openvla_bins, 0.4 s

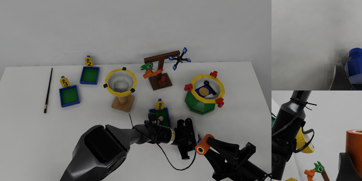R 185 142 525, -80 -56 23, 34 -73 -59, 27. L 234 196 778, 85 27 45, 1 85 -52, 38. Camera 782, 0 -52 -86

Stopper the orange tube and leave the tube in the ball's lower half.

128 128 128 128 128 128 0 129 127 127 129 130 128 0
